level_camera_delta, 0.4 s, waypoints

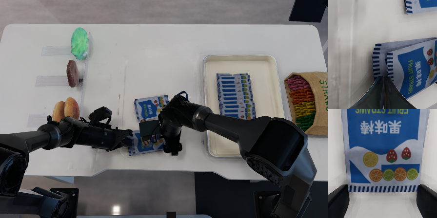R 1 842 234, -9 99 -3, -15 2 99, 72. L -125 838 216, 57 81 8, 81 -58 10, 0. Camera 857, -1 93 36, 100 1 0

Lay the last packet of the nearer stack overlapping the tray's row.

R524462503502502500494 L498504497499501502500
